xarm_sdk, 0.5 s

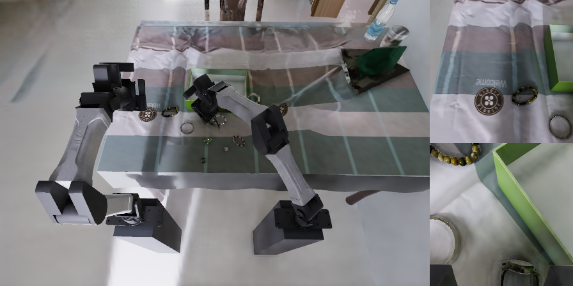R 421 54 21, 27 34 -90, 78 -62 -1, 25. L 336 302 234, 75 -2 -67, -2 -100 1, 74. Camera -181 8 886, 49 1 -87, 2 -100 0
right.set_servo_cartesian([420.8, 54.0, 20.7, -179.6, -25.8, 51.5])
right.set_gripper_position(284)
left.set_servo_cartesian([336.4, 301.8, 233.8, 179.5, -48.3, -0.6])
left.set_gripper_position(846)

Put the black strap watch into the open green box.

right.set_servo_cartesian([425.7, 58.0, 21.6, -180.5, -26.8, 52.9])
right.set_gripper_position(291)
left.set_servo_cartesian([336.4, 301.8, 233.7, 179.5, -48.3, -0.5])
